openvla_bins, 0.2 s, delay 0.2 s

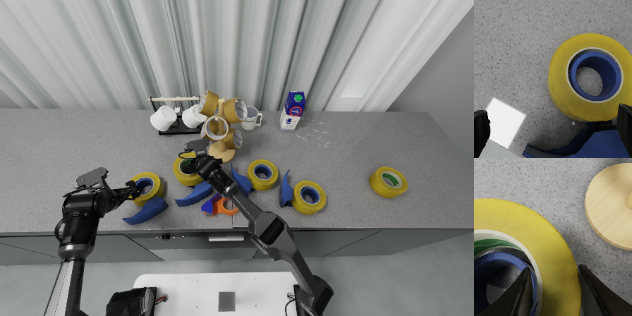R -141 20 815, -23 -7 97, 96 -21 21, 30. L -389 126 660, -26 6 96, 86 -44 26, 99. Camera 783, 4 -57 -82

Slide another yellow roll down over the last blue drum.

127 130 130 128 127 128 30 128 128 128 128 128 128 254
